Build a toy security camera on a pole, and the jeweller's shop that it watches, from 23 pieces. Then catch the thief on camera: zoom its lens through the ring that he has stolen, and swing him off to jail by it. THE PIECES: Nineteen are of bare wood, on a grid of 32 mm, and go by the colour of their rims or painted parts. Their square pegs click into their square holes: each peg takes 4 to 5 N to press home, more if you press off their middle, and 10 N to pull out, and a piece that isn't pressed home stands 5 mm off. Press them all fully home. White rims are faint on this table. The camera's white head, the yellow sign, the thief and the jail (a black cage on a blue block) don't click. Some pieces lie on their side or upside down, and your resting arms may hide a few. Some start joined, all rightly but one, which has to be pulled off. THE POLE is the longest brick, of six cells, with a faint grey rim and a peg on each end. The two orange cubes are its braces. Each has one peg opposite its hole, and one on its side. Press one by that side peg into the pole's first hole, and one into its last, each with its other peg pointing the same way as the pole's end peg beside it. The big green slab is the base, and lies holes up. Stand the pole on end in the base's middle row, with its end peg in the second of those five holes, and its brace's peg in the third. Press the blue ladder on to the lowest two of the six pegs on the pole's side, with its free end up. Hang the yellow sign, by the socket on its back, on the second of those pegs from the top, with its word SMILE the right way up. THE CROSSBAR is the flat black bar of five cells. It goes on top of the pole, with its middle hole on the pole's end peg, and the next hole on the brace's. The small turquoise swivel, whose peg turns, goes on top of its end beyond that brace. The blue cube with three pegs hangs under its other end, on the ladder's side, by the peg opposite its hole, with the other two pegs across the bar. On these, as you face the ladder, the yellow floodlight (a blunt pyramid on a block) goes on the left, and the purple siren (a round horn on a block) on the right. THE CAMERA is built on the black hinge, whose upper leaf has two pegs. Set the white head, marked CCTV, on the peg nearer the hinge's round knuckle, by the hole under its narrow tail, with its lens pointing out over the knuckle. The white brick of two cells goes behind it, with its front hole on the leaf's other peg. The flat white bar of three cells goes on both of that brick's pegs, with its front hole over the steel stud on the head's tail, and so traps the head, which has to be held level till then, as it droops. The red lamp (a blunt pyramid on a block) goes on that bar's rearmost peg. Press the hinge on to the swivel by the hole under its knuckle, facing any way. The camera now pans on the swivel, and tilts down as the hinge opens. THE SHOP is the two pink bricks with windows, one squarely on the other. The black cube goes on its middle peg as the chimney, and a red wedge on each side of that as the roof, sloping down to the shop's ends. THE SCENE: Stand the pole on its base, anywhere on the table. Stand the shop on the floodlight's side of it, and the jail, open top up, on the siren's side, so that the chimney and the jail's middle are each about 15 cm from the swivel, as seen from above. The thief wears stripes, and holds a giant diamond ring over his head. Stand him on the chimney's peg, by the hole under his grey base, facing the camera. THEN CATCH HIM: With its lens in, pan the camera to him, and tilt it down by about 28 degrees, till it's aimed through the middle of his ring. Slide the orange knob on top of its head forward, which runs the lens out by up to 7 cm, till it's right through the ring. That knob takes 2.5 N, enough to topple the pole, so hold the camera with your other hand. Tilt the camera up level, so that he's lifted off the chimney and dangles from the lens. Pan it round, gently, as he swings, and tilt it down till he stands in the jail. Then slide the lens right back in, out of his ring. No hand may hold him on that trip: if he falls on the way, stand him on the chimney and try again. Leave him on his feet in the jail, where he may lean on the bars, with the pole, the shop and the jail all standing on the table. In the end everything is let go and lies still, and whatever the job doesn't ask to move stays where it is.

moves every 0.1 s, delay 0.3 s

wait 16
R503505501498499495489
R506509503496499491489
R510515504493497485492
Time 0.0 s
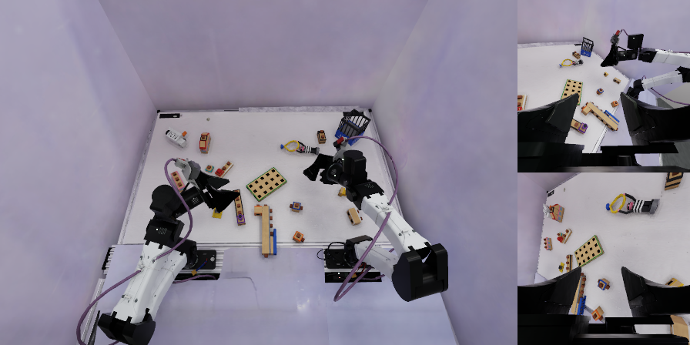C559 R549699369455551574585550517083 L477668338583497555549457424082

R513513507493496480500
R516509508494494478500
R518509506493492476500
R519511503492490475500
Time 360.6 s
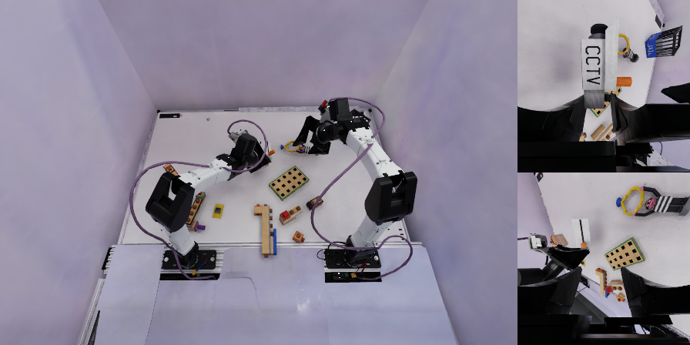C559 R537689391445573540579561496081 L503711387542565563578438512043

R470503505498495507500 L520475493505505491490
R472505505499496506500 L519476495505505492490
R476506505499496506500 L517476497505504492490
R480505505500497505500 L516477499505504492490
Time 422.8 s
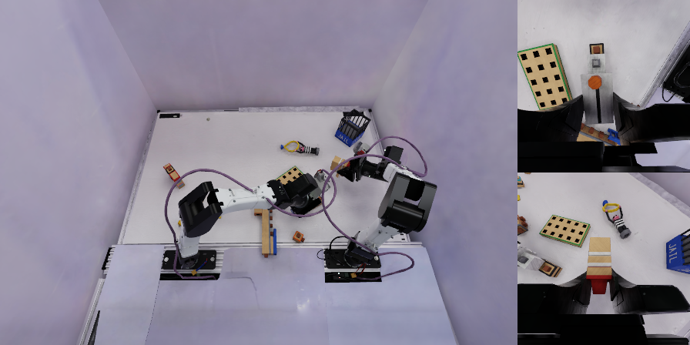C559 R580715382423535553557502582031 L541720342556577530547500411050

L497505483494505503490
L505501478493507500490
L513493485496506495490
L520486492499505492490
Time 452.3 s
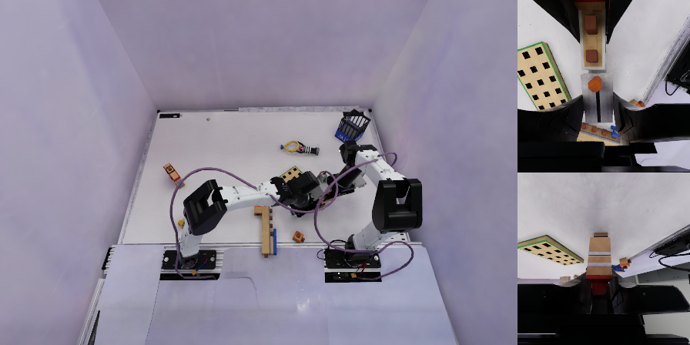C559 R561719350475596486536496407031 L541723341553582521539499408050

R502510499496499498490
R502509499497499498490
R502509499497499498490
R503509499497499498490
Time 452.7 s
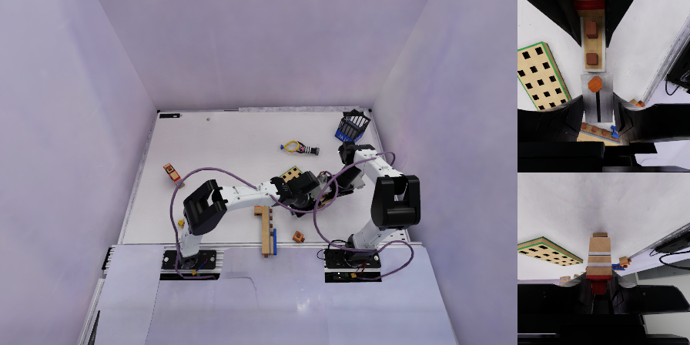C559 R560721350474595483536493407031 L541723341553582521539499408050

R503509499497499498490
R503509499497499498490
R502509499497499498490
R503507499501498496490 L501499500499500502490
R503505499506497495490 L502498501498500505490
R506509499506497493490 L502498501498500505490
R509513501505497491490 L501499500499500503490
R512516502502498490490
R515520502501498488490
R518523502501498486490
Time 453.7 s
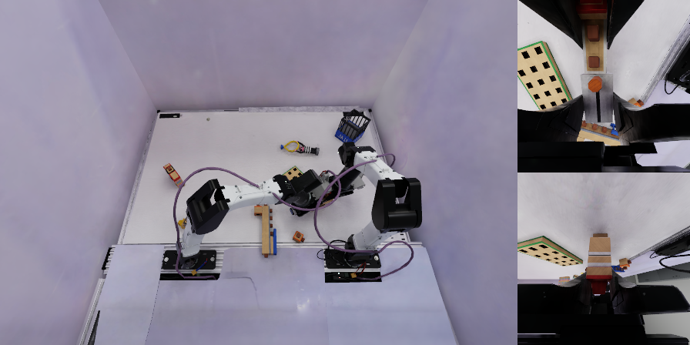C559 R560721349475596486536496407031 L541722341550584520539499408050

R520523503501498485490
R521524502500498485490
R520524501501498482490
R520524501502498480490
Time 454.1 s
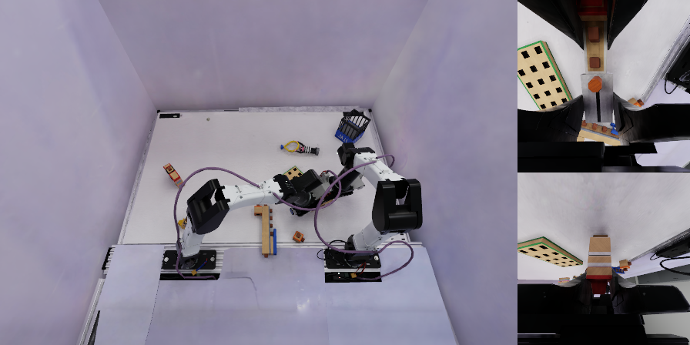C559 R560722349476596487536497407031 L541722341549585520539499408050

R520523501502498480490
R520523501501498482490
R522522501502498487490 L502499500
R523522500503498491490 L502499500
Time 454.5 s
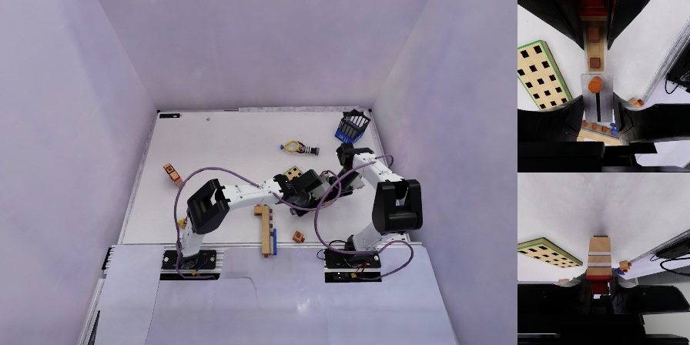C559 R560722349478597488537497407031 L541723341549585520539499408050

R522522500503498491490 L502499501
R521522500502498491490 L502499501
R520522502497497490490 L501499501
R520522503494497490490 L501499501
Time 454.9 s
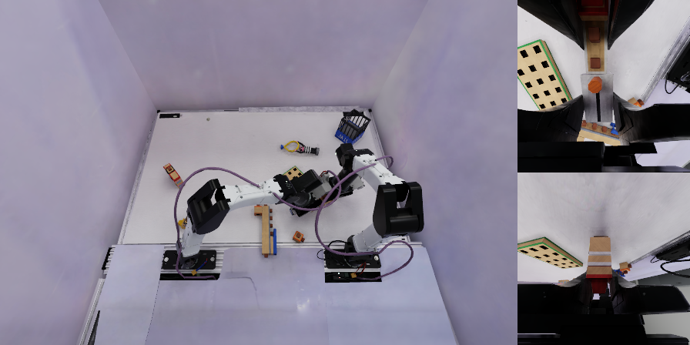C559 R560722349479597491536499407031 L541723341549585519539499408050

R520522504492497488490 L501499501
R519522504490497485490
R520522503493497485490
R520522503495498485490
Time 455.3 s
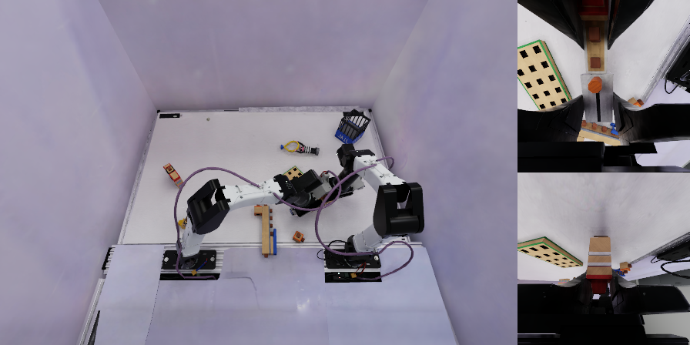C559 R560722349478597490537498407031 L541723341549585519539499408050

R521522502501498487490
R522521501504498488490
R522522501504498488490
R521522501503498487490
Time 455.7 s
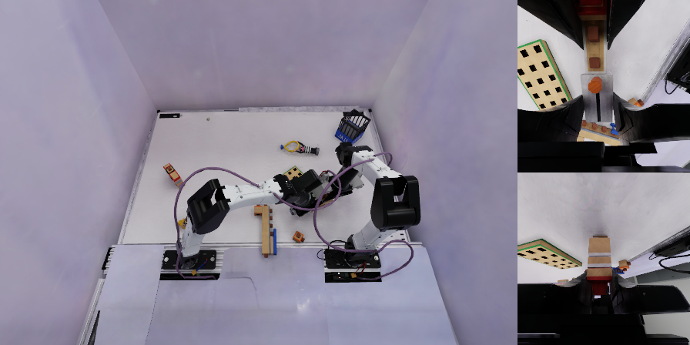C559 R560722349478596484537493407031 L541723341549585520540499408050

R520521502501498487490
R520521502500498487490 L501499501
R521521502500498487490 L501499501
R521521502500498487490
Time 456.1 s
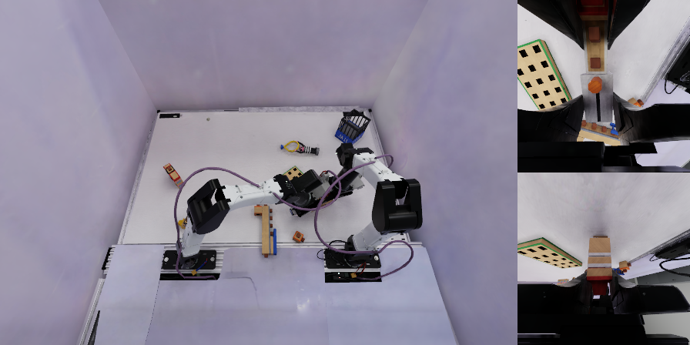C559 R560722349478597487537496407031 L541723341549585519539498408050

R521521502500498487490
R521521502500498487490
R521521502500498487490
R521521502500498487490
R520521502500498487490
R520521502500498487490
R520521502500498487490
R521521502500498487490
R521521502500498487490
R521521502500498487490
R521521502500498487490
R521521502500498487490
R521521502500498487490
R515516501500499491490
R510510501500499494490
R505505500500500497490
R500500500500500500490
hold
R501501502
R501501502
R501501502
R501501502
R501501502
R501501502
R501501502
R501501502
R502501502
R501501502 L501499500500500500533
R501501502 L501499500500500500533
R501501502 L501499500500500500531
R501501502
R501501502
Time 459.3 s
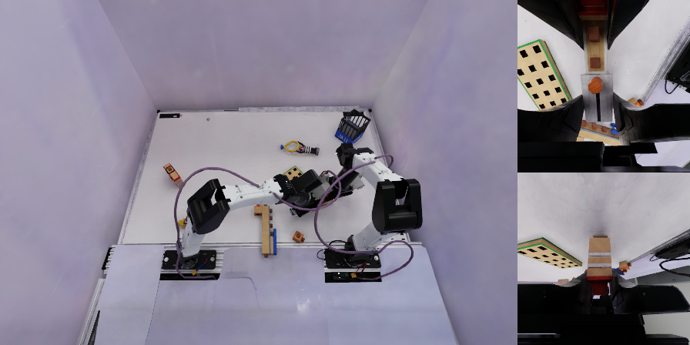C559 R560722349478597487537496407031 L541723341549585519539499408065

R501501502
R501501502
R501501502 L498494499
R501501502 L496490498500500501500
R501501502 L493485496499500502500
R501501502 L490480495
R501501502 L492471497
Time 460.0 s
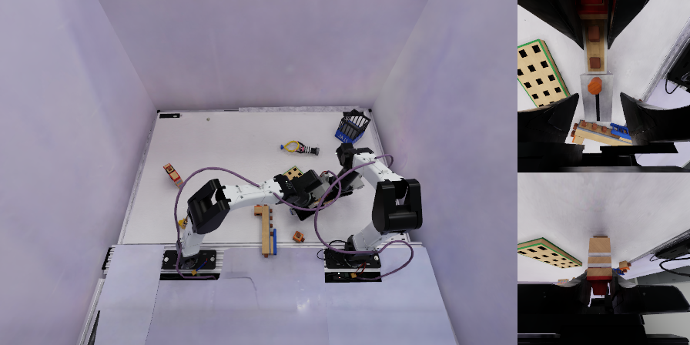C559 R560722349478597487537496407031 L541723341549585519539499408082

R501501502 L496462498
R501501502 L499452500502500495500
R501501501 L500446500503500493500
R501501501 L499443500503500493500
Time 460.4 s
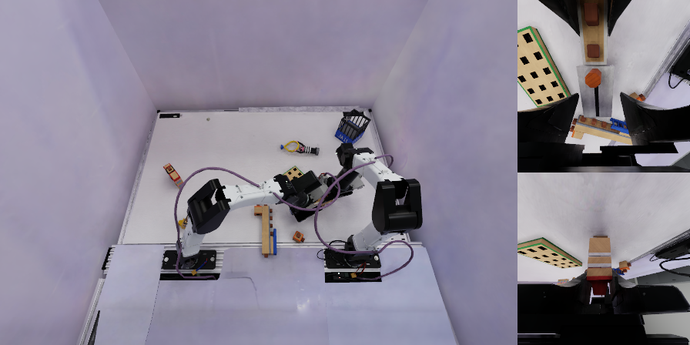C559 R560722349478597487537496407031 L537725340544588517539498408082

L498444500503500493500
L498454500503500494500
L497465500502500495500
L497473500502500496500
